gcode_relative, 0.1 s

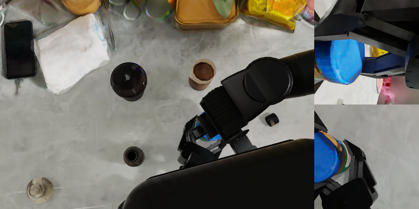R 222 -110 75, 0 -1 -100, -31 95 -1, 74. L 226 -115 21, 75 -61 -26, -64 -77 0, 71. Camera 161 42 899, 17 -4 -98, -24 -97 0

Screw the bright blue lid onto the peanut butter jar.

T1 G91 G1 X0.0 Y0.0 Z0.0 A0.0 B0.0 C0.0 S39.4
T2 G91 G1 X0.0 Y0.0 Z0.0 A0.0 B0.0 C0.0 S37.1
